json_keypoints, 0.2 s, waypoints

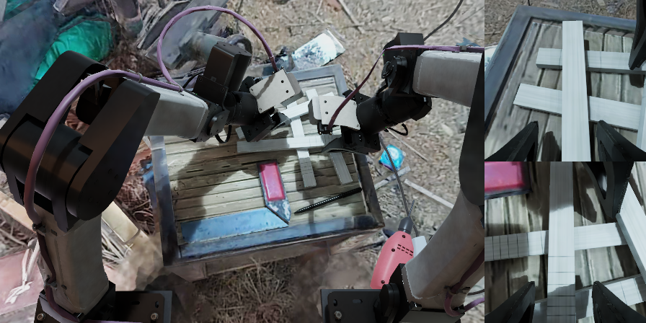R 308 -153 27, 1 58 -82, 100 4 4, 42. L 366 -68 26, 29 -70 -65, -93 -36 -3, 43. Camera 2 -2 698, 36 1 -93, -1 -100 -1
{"right": {"points": [307.5, -222.5, 125.4, 277.3, -154.7, 26.1, 339.7, -152.3, 28.4]}, "left": {"points": [330.4, 15.6, 104.4, 336.0, -79.5, 24.9, 395.0, -56.7, 27.1]}}

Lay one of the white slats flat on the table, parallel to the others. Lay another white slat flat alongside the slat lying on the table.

{"right": {"points": [306.9, -223.3, 119.4, 275.8, -155.6, 20.3, 338.0, -153.1, 22.0]}, "left": {"points": [326.3, 18.1, 98.0, 332.0, -76.2, 17.9, 389.4, -53.5, 19.0]}}
